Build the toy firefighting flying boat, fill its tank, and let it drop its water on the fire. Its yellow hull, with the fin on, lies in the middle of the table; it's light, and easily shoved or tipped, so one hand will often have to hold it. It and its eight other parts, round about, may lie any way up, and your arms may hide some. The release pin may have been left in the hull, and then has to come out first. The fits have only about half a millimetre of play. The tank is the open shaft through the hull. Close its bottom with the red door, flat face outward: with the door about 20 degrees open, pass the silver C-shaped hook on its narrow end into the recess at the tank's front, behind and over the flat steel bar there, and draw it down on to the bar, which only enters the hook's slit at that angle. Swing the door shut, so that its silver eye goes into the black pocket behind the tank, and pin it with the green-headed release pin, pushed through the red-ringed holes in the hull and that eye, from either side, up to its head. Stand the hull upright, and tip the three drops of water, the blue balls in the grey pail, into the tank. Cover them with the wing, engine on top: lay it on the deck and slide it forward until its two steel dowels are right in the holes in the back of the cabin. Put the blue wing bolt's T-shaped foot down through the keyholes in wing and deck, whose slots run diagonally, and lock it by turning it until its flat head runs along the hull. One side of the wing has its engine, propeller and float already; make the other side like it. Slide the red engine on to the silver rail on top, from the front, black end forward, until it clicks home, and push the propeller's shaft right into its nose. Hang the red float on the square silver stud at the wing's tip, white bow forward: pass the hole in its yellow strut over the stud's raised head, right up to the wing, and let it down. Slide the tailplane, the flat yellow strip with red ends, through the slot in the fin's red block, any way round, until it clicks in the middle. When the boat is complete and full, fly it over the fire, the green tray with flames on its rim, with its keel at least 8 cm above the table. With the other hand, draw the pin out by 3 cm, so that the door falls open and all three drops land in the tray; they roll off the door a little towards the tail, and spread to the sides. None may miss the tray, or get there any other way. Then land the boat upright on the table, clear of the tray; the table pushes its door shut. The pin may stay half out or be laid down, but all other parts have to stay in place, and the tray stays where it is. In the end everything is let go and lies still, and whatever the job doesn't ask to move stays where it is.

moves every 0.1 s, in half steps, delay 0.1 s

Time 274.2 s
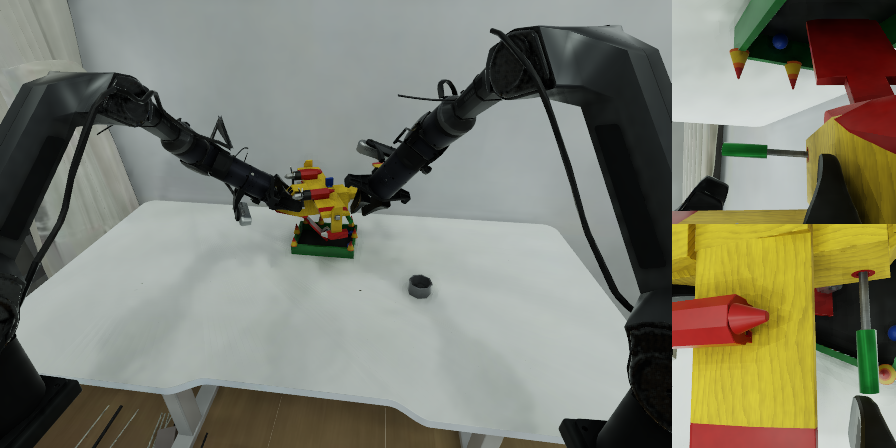C530 R512590419453580537588540525021 L479593432577559524471499596044

R499448504500498502500 L501456494498502502490
R501432506 L502446488
R505426505 L506444481498506502490
R508424503 L513452460498512500490
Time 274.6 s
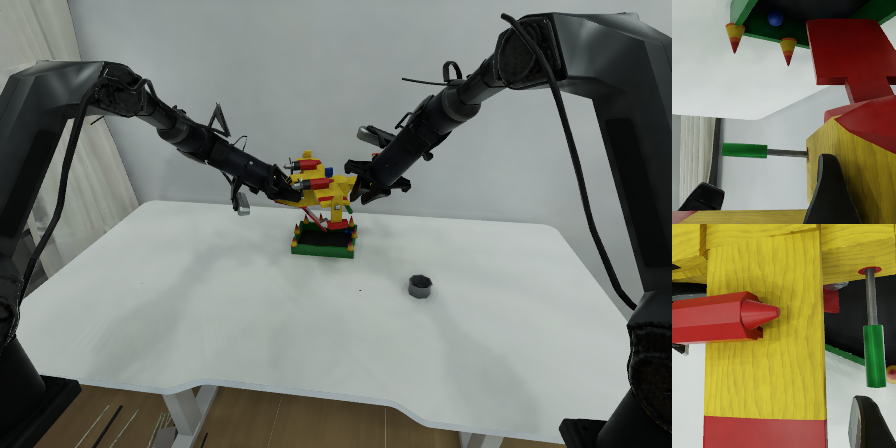C530 R512581419452579536587541526021 L479585432576560525470498595044

R510426501 L518462439498516500490
R512430498 L526484418496522501490
R514432498501504496500 L530498407498526500490
R512452500 L525506428498520500490
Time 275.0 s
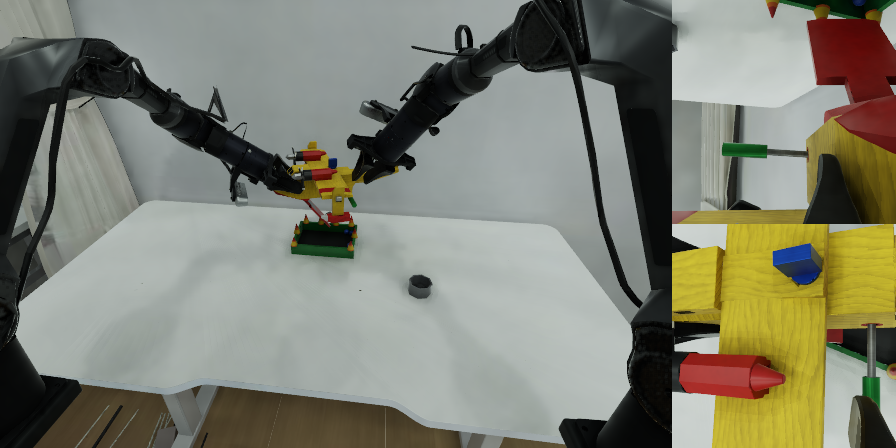C530 R513569418451580536587541526021 L482579423578560518479499598044

R514452500501504496500 L525510428498520498490
R516450498 L527512426500520498490
R514456498501504496500 L522508437500516498490
R518452498501504496500 L527510428500520498490
